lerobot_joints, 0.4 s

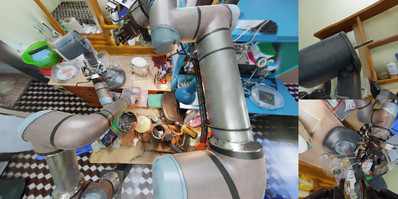R joints 98 -57 38 -99 -51 -26, 737 150 515, 27 68 -68, -75 60 29, 30. L joints 81 -43 89 -253 -59 205, 776 408 365, 84 39 38, 47 -87 -17, 73. Camera 305 -13 790, 41 3 -91, 3 -100 -2
{"right_j1.pos": 98.2, "right_j2.pos": -56.7, "right_j3.pos": 37.9, "right_j4.pos": -98.6, "right_j5.pos": -51.0, "right_j6.pos": -25.9, "right_grip.pos": 34, "left_j1.pos": 80.8, "left_j2.pos": -42.7, "left_j3.pos": 89.4, "left_j4.pos": -253.2, "left_j5.pos": -59.5, "left_j6.pos": 205.4, "left_grip.pos": 84}

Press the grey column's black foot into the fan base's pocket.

{"right_j1.pos": 98.2, "right_j2.pos": -56.7, "right_j3.pos": 37.9, "right_j4.pos": -98.6, "right_j5.pos": -51.0, "right_j6.pos": -25.9, "right_grip.pos": 34, "left_j1.pos": 80.6, "left_j2.pos": -43.1, "left_j3.pos": 90.1, "left_j4.pos": -253.4, "left_j5.pos": -59.2, "left_j6.pos": 205.5, "left_grip.pos": 84}
